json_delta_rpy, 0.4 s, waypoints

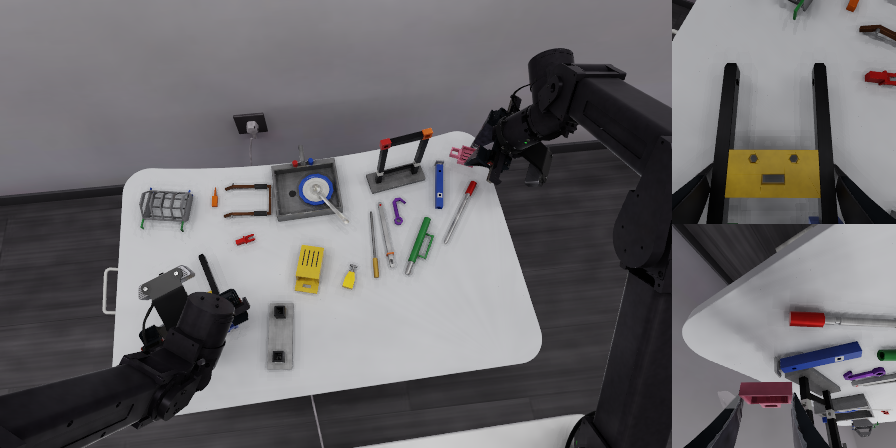R 505 -304 69, 21 39 -90, -87 49 1, 35. L 293 199 42, 58 16 -80, 33 -94 4, 82. Camera 135 -7 743, 37 -5 -93, -13 -99 0

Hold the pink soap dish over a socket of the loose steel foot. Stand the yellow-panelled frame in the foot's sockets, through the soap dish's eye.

{"right": {"position": {"x": -97.3, "y": 117.5, "z": 21.7}, "rotation": {"roll": -0.6, "pitch": 1.3, "yaw": 11.4}, "grip": 0.00}, "left": {"position": {"x": 2.7, "y": -8.9, "z": 7.7}, "rotation": {"roll": -4.2, "pitch": 1.3, "yaw": 1.6}, "grip": 0.47}}
